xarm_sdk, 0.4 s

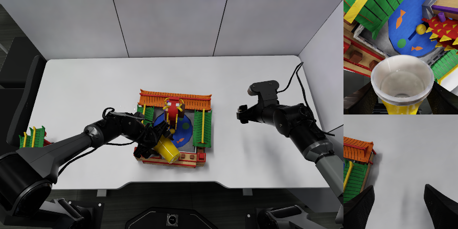R 322 -248 203, 52 9 -85, 17 -98 1, 71. L 227 41 121, 0 -47 -88, 64 -68 36, 67. Camera 2 -5 852, 42 2 -91, 1 -100 -2
right.set_servo_cartesian([322.3, -247.5, 202.8, 179.6, -31.8, 10.2])
right.set_gripper_position(607)
left.set_servo_cartesian([227.4, 41.3, 121.3, 157.8, 17.3, 36.5])
left.set_gripper_position(567)

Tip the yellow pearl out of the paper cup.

right.set_servo_cartesian([322.3, -247.5, 202.6, 179.7, -31.7, 10.1])
right.set_gripper_position(614)
left.set_servo_cartesian([227.2, 37.0, 147.9, 158.2, 0.4, 37.9])
left.set_gripper_position(541)
